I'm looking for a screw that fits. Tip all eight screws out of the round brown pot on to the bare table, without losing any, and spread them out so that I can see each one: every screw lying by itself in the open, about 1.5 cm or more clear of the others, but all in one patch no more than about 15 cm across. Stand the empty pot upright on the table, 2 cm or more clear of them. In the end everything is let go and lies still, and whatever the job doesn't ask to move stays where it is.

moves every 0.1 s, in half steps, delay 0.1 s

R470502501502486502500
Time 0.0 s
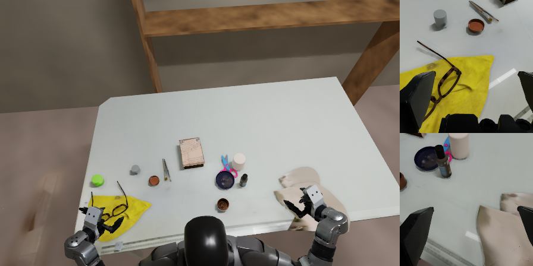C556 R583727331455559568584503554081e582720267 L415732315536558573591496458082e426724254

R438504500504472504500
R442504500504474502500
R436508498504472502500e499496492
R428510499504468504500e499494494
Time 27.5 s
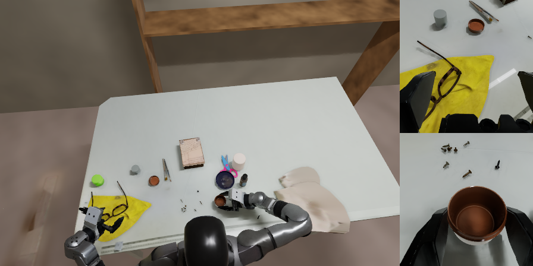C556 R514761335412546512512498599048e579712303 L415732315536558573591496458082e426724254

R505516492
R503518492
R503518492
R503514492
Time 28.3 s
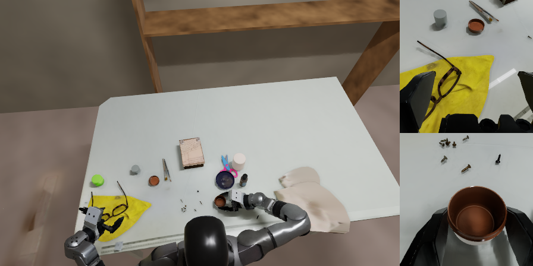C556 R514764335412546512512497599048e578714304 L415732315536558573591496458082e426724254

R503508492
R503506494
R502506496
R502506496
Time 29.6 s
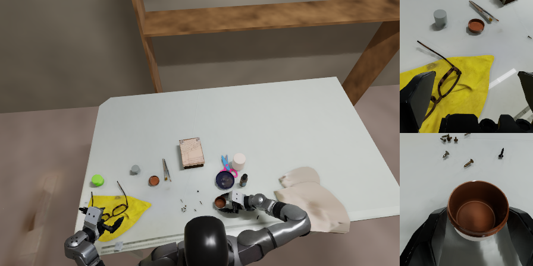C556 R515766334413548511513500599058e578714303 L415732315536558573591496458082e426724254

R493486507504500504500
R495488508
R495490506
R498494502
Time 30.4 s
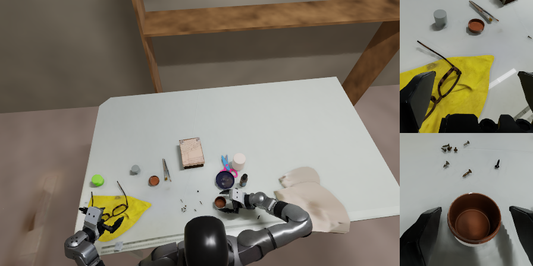C556 R515760335412547512512497599065e578711302 L415732315536558573591496458082e426724254

R473460493501474466460
R446480493500476464460
R452498493499484472460
R452502497501486470467
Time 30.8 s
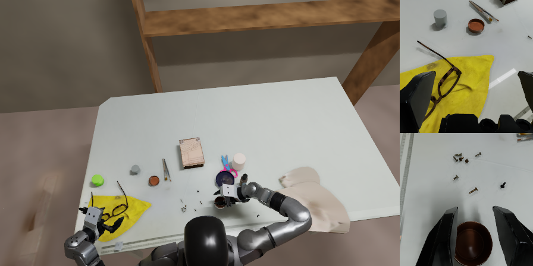C556 R508752334420561500495493600027e576706306 L415732315536558573591496458082e426724254

R444504500501484468480
R452502501503486474500
R457510508503490472500e446504559
R446512513505488470500e425504563
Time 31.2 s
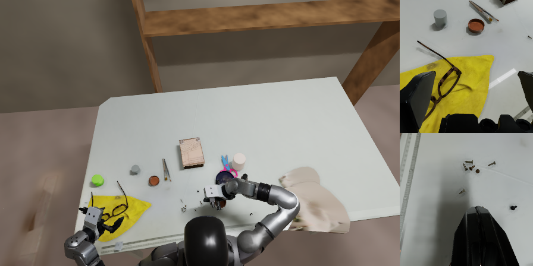C556 R498752332432573492482494598000e567705317 L415732315536558573591496458082e426724254

R449506511504488476500
R458512520506492477500
R460518518506494479500
R453522511506488477500
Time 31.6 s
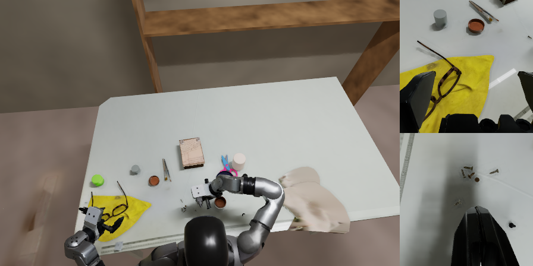C556 R488754332444581486472496596000e556705325 L415732315536558573591496458082e426724254

R474516519506496482500
R482516518505496486500
R486518517507496487500
R485518513507494487500
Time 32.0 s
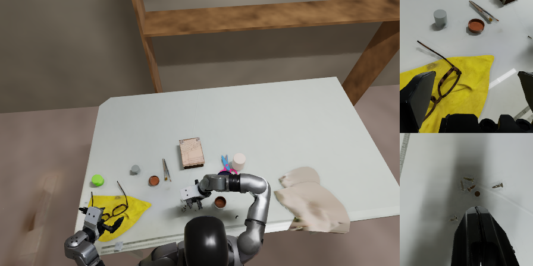C556 R482758332453587483465499594000e545705330 L415732315536558573591496458082e426724254

R488514515507496489500
R492510515505498492500
R492508515505498492500
R493506513505498494500
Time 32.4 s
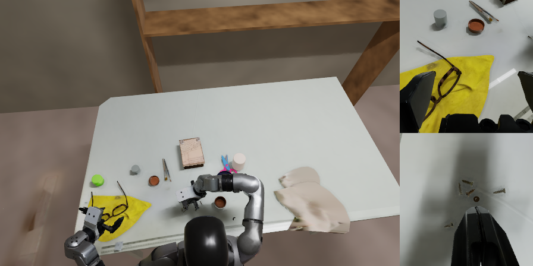C556 R480761332459590483461500592000e540705331 L415732315536558573591496458082e426724254

R491506513507498495500
R493506513507498495500
R493504511507498495500
R497500512504500496500
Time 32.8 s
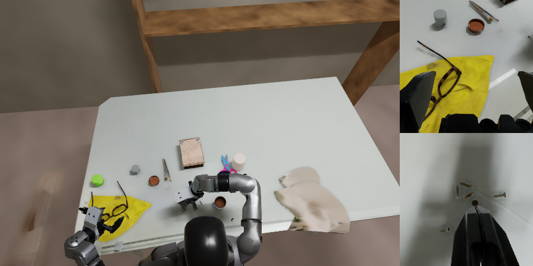C556 R479763332462591482459501591000e537706331 L415732315536558573591496458082e426724254

R499496512
R499496512
R499496510
R499496510
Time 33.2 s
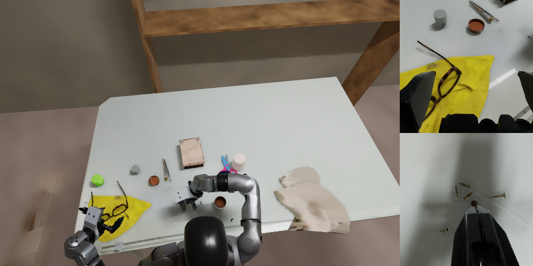C556 R479763332463591482459501591000e536706331 L415732315536558573591496458082e426724254

R499496508
R499498506
hold
hold
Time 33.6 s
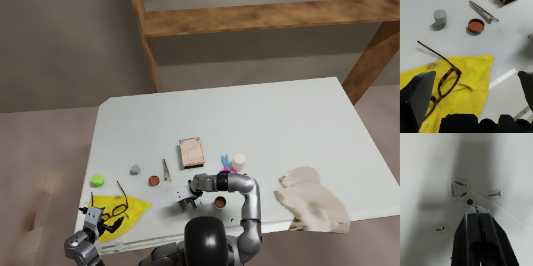C556 R479763333463592484459500591000e535706331 L415732315536558573591496458082e426724254

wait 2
R484504494
R471506489
R465506488
R475502493
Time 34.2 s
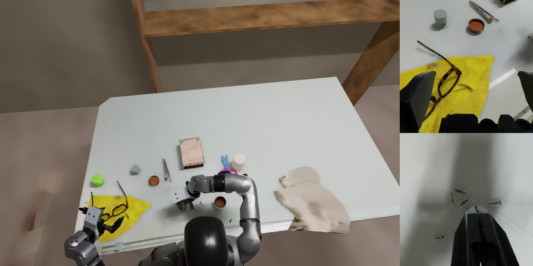C556 R476764332464592484458499591000e533706331 L415732315536558573591496458082e426724254

R486508497
R494512497
R496514498
R498516498
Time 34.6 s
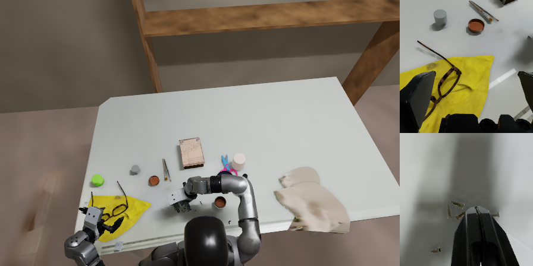C556 R473765332464592485459499591000e530707331 L415732315536558573591496458082e426724254

R500516498
R500512500
R500512500
R500514498
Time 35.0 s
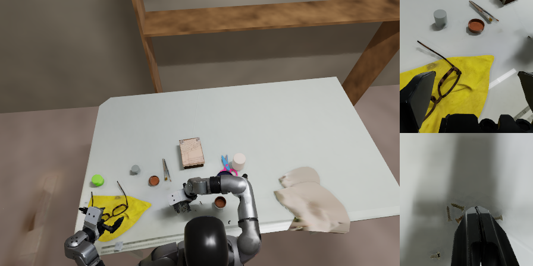C556 R473767332464592484459499591000e530709331 L415732315536558573591496458082e426724254

R500514498
R500510498
R502508498
R502508498
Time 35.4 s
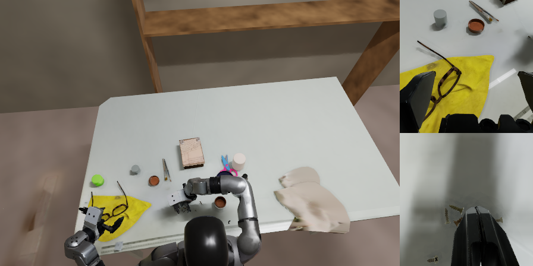C556 R472768332463592484459499591000e530709331 L415732315536558573591496458082e426724254

R502506498
R504506498
R504506496
R504506496
R504506498
R504506498
R508504499
R512504499
R520504500
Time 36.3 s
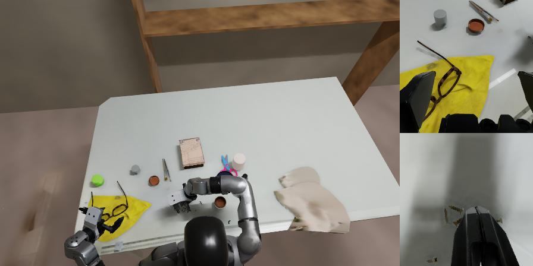C556 R472768332462591484459499591000e530709331 L415732315536558573591496458082e426724254

R528504501
R532504501
R532504501
R532504499
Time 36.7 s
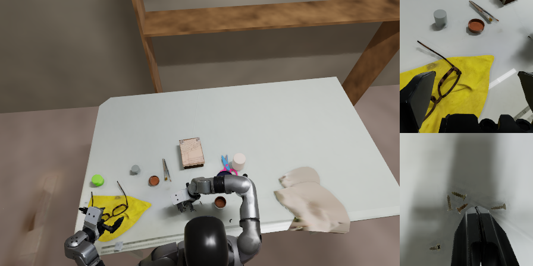C556 R476768332462591485460499591000e534709331 L415732315536558573591496458082e426724254

R532504499
R524502498
R516500498
R507482491
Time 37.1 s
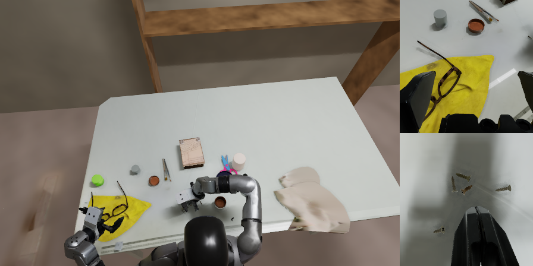C556 R480768333462591485460498592000e538708331 L415732315536558573591496458082e426724254

R503462486
R496464483
R492478481
R492492481
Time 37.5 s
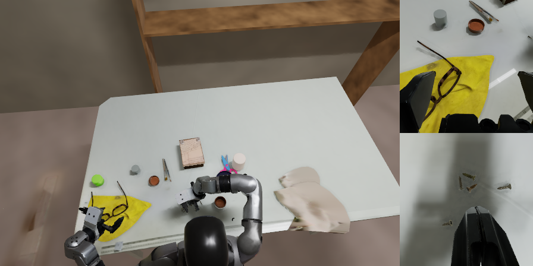C556 R481764332464592485459499591000e538706331 L415732315536558573591496458082e426724254

R492492483
R492492483
R491492485
R491494487
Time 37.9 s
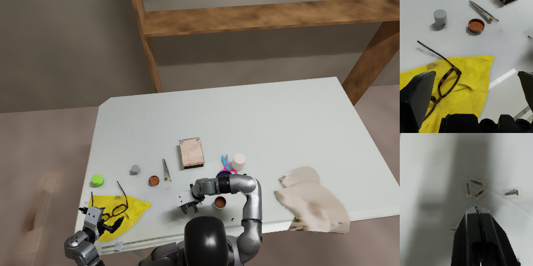C556 R481764329464592485460499591000e537706331 L415732315536558573591496458082e426724254

R493494491e500508502
R496494496
R496494498
R498494498
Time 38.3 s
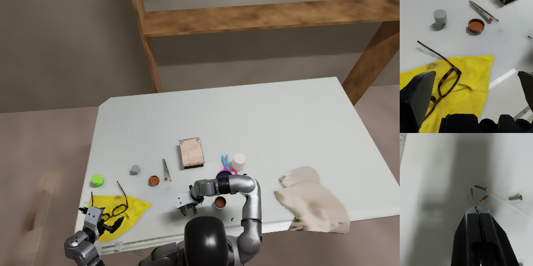C556 R480763328464592484460500592000e537707331 L415732315536558573591496458082e426724254

R498496498
R498496498
hold
hold
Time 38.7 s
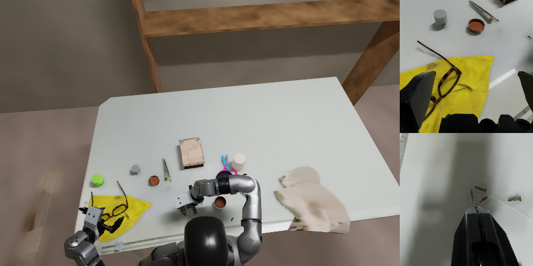C556 R479763328463592484459499591000e537707331 L415732315536558573591496458082e426724254

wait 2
R502514500
R502528502
R502530502
R500526502
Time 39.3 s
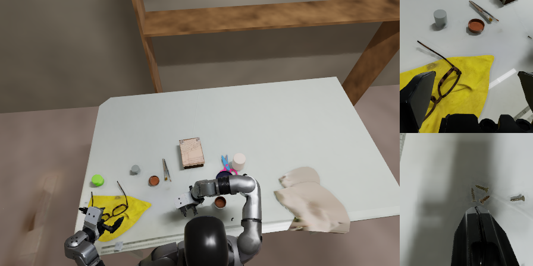C556 R480764328463592484460500591000e537708331 L415732315536558573591496458082e426724254

R496514500
R492508495
R489504491
R487502489
